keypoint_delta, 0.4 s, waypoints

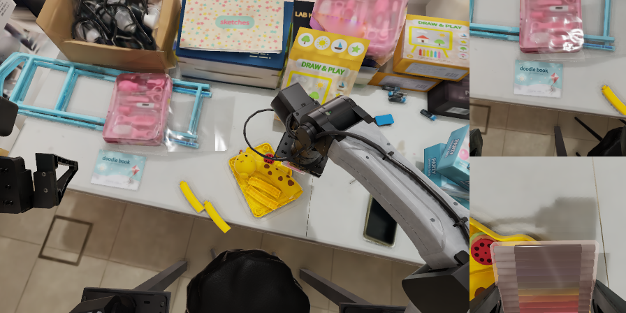R 155 574 160, 7 100 4, 90 -5 -43, 62. L -291 347 89, 1 88 48, 100 2 -5, 98. Camera 659, 1 96 28, 100 -1 0

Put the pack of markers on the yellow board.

R426492426534498488453504513 L500500500
